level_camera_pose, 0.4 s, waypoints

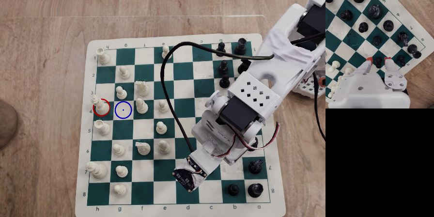R 49 493 110, -2 100 1, 66 2 -75, 21. Camera 558, -9 93 35, 100 10 0
R512623277498600501566502425021

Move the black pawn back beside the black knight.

R508624279498600500566502425022
